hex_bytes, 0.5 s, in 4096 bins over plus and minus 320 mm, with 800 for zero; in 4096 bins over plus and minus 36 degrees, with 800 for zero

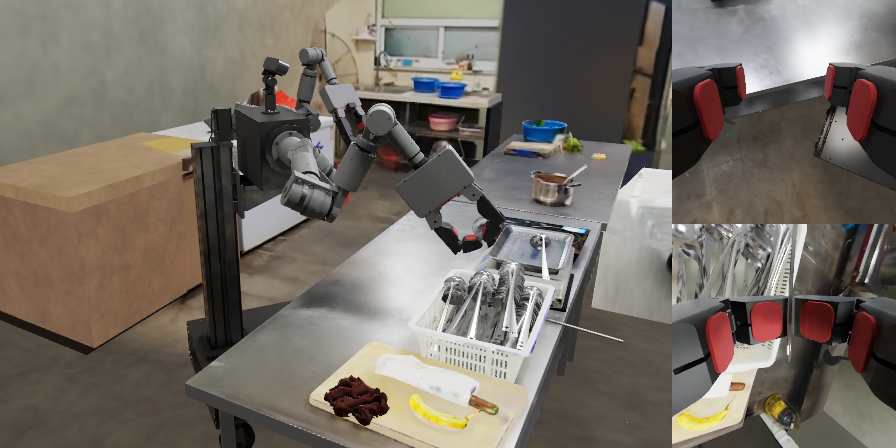R 402 598 1456, 64 76 -9, 75 -65 -13, 1. L 116 551 2508, 42 79 -45, -72 -1 -69, 106. Base. Camera 900, 0 34 94, 100 0 0

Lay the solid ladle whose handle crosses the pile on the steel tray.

ADF9E88E587E76D972FFF800800800800800800007800800800
